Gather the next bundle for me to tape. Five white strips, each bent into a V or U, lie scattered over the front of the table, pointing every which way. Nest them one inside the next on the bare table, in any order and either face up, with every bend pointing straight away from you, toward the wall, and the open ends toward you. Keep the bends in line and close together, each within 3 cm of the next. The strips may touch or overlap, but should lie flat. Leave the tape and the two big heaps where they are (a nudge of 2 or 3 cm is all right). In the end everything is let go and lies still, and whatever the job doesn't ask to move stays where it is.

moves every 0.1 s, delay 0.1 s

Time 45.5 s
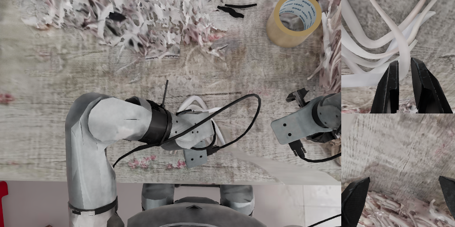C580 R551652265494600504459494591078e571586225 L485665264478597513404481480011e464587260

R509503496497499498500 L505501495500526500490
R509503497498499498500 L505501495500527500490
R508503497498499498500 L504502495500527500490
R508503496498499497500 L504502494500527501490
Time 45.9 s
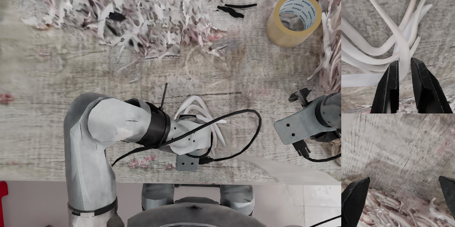C580 R553652265495600503457495590078e571586225 L487665263484597519402482508011e464586259

R508503496497499498500 L503502494500526501490
R508503497497499498500 L503502494500526501490
R508502497498499498500 L502502495500526501490e499499500
R507503497498499498500 L502502495500527501490e498499500
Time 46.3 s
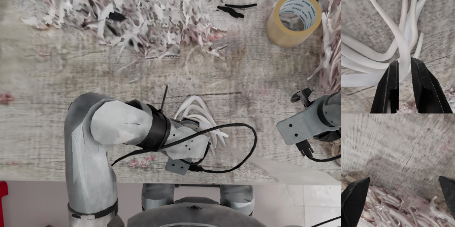C580 R554652265496600502455497589079e572586225 L488666262490597524408482536011e464584259

R506503497498499498500 L502502494499527501490
R507503497498499498500 L501502494499527501490
R506503497497499498500 L500501495500526501490
R508502497497499498500 L500502493500526501490
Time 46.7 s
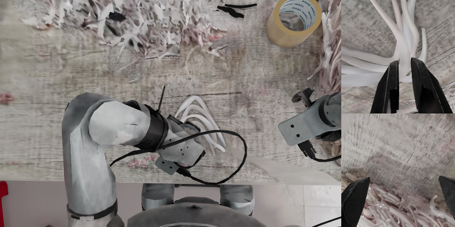C580 R555652264497600501453498588079e572586225 L489666261498597525423483561011e464583258

R510502497498499497500 L500502492500525501490
R508502497 L500502493499517502490
R507502497 L499502495499510502490e498503501
R505502497 L498502497499504502490e497504502
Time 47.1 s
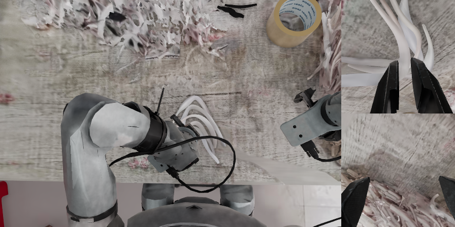C580 R556652264499600501452499587079e572586225 L490666259503597525437483576011e464582258

R505502497 L499501498
R505502497
R504502497 L500501498
R504502498 L500501498
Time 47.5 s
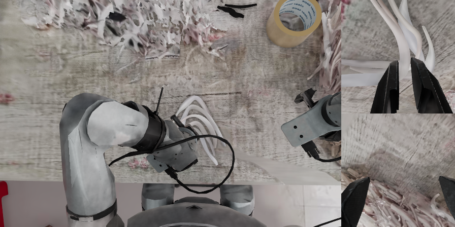C580 R557652264499600500452500588079e572586225 L489666259503597525438482576011e464583258

R503502498
R501501499
hold
hold
